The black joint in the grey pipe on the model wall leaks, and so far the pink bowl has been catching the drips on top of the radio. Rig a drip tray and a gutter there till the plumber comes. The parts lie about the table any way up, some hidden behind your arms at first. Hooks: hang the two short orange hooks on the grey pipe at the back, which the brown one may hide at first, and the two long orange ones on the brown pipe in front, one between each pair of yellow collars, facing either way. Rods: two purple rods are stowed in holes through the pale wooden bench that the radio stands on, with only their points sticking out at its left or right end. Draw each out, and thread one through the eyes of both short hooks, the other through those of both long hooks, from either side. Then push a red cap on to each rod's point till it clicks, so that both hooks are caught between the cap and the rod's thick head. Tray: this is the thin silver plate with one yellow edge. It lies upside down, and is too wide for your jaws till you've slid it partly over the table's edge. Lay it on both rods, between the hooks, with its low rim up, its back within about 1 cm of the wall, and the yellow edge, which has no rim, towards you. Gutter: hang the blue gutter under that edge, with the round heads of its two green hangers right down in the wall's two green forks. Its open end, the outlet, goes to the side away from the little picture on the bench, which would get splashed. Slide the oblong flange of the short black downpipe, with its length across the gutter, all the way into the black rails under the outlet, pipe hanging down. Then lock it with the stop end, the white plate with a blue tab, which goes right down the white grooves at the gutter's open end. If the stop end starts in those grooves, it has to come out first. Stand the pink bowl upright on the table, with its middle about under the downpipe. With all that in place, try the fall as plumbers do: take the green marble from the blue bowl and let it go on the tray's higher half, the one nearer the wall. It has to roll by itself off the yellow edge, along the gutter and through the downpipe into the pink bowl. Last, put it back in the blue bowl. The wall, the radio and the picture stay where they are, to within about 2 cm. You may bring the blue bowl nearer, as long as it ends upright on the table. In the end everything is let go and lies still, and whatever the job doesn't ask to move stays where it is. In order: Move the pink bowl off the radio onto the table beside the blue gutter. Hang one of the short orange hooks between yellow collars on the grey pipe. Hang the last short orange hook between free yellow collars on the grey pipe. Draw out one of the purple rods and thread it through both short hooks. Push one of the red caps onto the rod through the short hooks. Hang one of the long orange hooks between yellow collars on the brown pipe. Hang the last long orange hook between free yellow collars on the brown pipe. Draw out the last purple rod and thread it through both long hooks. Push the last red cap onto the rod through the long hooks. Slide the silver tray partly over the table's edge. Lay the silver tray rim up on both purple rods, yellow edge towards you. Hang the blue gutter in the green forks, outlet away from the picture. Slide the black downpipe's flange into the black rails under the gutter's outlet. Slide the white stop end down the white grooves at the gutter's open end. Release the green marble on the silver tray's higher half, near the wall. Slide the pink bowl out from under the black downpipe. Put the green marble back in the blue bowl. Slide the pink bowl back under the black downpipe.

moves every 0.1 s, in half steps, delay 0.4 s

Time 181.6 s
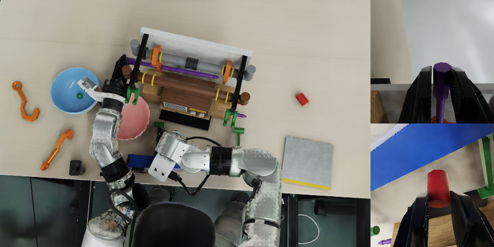C575 R497725296508597522413496550021e539677274 L465695345518500598500400500017e470711259

R497516505
R499516504e490490501
R498516502e488486504
R498518502
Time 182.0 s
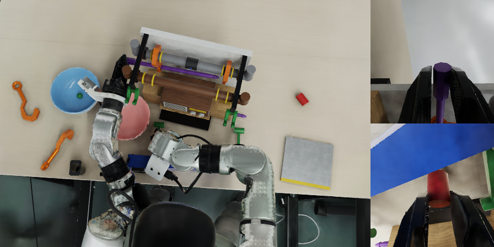C575 R497729296512597521414500550021e535675275 L465695345518500598500400500017e470711259

R498516500
R498514500
R498514498498500502514
R498514498498500502512
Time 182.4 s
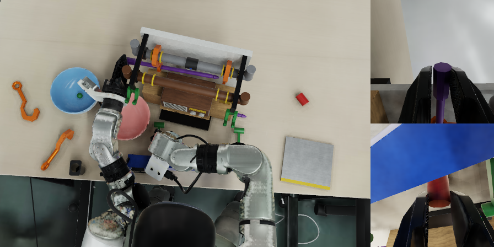C575 R497730297512597522414499550021e534673275 L465695345518500598500400500017e470711259

R498506498498502500508
R496500503
hold
hold
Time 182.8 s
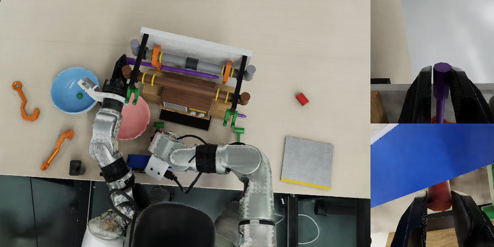C575 R497732296511597521414499550032e533674275 L465695345518500598500400500017e470711259

hold
hold
hold
hold
